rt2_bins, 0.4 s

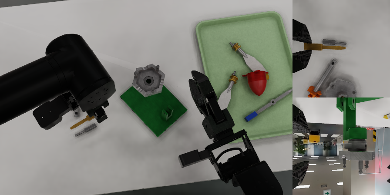R 478 -97 145, 95 31 0, 0 0 100, 60. L 427 162 65, -1 2 -100, 87 49 0, 15. Camera 151 55 1082, 28 -3 -96, -10 -99 0

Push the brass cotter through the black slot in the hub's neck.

0 128 128 128 128 128 128 93 122 128 192 129 127 147 255
